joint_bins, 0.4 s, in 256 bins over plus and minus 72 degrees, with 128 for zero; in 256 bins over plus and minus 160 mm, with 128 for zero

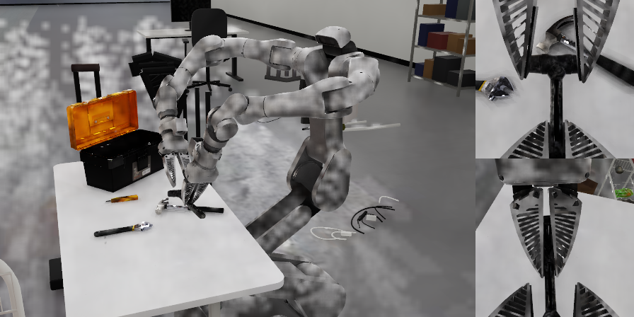R joints 16 -55 -122 -95 56 -3 40, 304 -36 150, 14 70 -70, 99 -3 16, 44. L joints -7 46 103 -101 -45 38 -39, 306 25 108, 16 -44 -89, -99 -3 -16, 14. Base. Camera 913 1469 824, -45 -82 -34, -88 48 0

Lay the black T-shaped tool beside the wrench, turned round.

125 129 130 131 126 130 130 96 128 127 129 130 130 125 125 0 128 128 128
